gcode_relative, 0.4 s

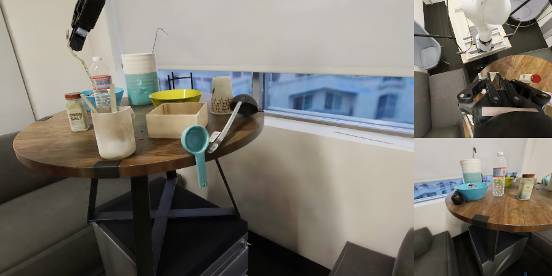R 346 -104 235, -47 14 -87, 33 94 -2, 23. Camera 62 -610 226, 76 55 -36, 57 -82 -5

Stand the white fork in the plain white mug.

G91 G1 X8.1 Y-23.7 Z-0.2 A1.0 B3.4 C1.3 S0.3
